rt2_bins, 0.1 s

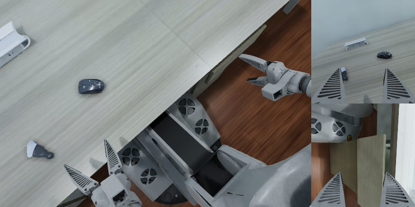R 236 -411 -57, 73 -1 -69, 69 0 73, 119. L 358 259 136, 93 1 -38, -10 -96 -27, 119. Camera 197 134 816, 20 -18 -96, -67 -74 0

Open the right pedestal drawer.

0 135 127 125 127 128 128 2 128 128 128 128 128 128 2
